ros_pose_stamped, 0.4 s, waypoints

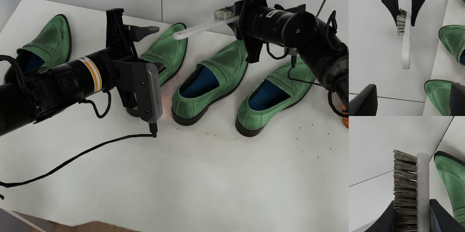R 561 -1 221, 64 54 -56, -54 -21 -82, 23. L 391 124 279, 80 -48 -37, -52 -22 -83, 58. Camera 11 -3 763, 47 11 -88, 23 -97 0
right_pose: {position: {x: 0.5608, y: -0.0013, z: 0.2208}, orientation: {x: -0.762, y: 0.444, z: -0.158, w: 0.444}}
right_gripper: {position: 0.0228}
left_pose: {position: {x: 0.3909, y: 0.1237, z: 0.2787}, orientation: {x: -0.563, y: 0.607, z: -0.539, w: 0.156}}
left_gripper: {position: 0.0582}

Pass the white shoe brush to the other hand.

right_pose: {position: {x: 0.5607, y: -0.0014, z: 0.2205}, orientation: {x: -0.762, y: 0.444, z: -0.157, w: 0.445}}
right_gripper: {position: 0.0000}
left_pose: {position: {x: 0.4434, y: 0.0844, z: 0.2638}, orientation: {x: -0.550, y: 0.607, z: -0.559, w: 0.126}}
left_gripper: {position: 0.0581}
